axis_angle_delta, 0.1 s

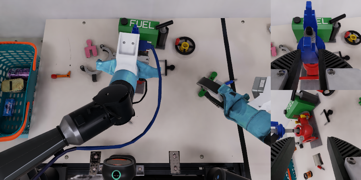R 259 -210 198, 68 45 -59, -30 -57 -77, 53. L 366 -4 203, 77 -12 -62, -15 -99 0, 26. Camera 106 -15 709, 28 1 -96, 0 -100 -1

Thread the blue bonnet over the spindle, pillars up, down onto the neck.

right rotation: -0.15 0.41 0.90 0.1; gripper: 5.3
left position: 0.0 0.0 -1.7; rotation: -0.74 -0.01 0.67 0.2; gripper: 0.0
